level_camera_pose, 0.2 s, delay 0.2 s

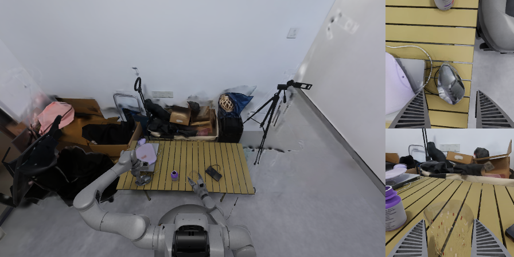R 32 1285 607, -34 38 86, 93 0 36, 90. L -395 1198 570, 0 100 7, 5 7 -100, 96. Camera 1340, 1 74 67, 100 -2 0
R508821402466538586593500536090 L401799393500600507505507400096

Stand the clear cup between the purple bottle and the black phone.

R510819396466538586593500536110 L401799393500600507505507400098
